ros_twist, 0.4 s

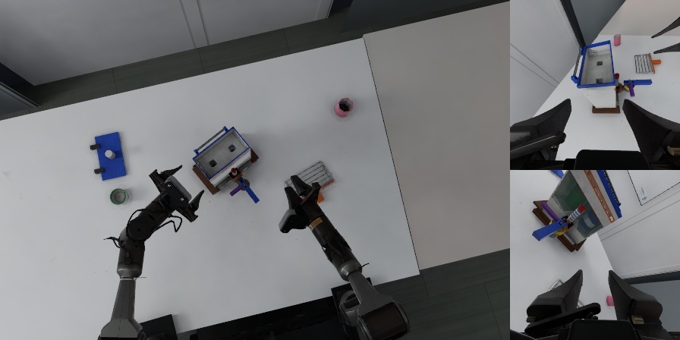R 368 -196 154, 88 28 -39, 47 -41 78, 45. L 434 77 218, 52 -63 -58, -85 -46 -26, 87. Camera 237 -64 1499, 15 -3 -99, -22 -98 0

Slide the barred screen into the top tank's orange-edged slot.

right_twist: {linear: {x: -0.076, y: -0.074, z: -0.033}, angular: {x: 0.27, y: 0.44, z: -0.44}}
right_gripper: {position: 0.044}
left_twist: {linear: {x: -0.008, y: 0.005, z: -0.013}, angular: {x: 0.49, y: -0.49, z: 0.08}}
left_gripper: {position: 0.060}
